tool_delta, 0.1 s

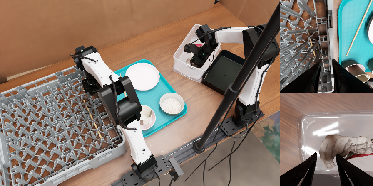R 302 903 762, -21 97 12, 52 1 85, 44. L -183 806 509, 1 100 -1, 93 0 38, 27. Camera 941, 0 84 54, 100 0 0

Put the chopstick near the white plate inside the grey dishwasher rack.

R505499478500499500501 L512543495500507503503
